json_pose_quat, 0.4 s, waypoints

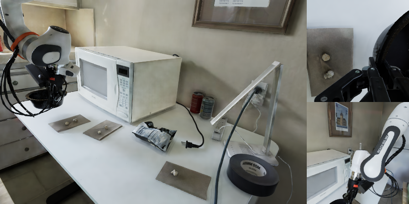R 392 368 107, -1 32 -95, -2 95 32, 13. Camera 60 -517 471, 71 60 -37, 67 -74 8
{"arm": {"position": [0.392, 0.368, 0.107], "rotation": [0.005, 0.011, -0.986, -0.165], "gripper": 0.013}}

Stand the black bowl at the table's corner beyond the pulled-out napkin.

{"arm": {"position": [0.396, 0.466, 0.095], "rotation": [0.004, 0.013, -0.985, -0.174], "gripper": 0.000}}
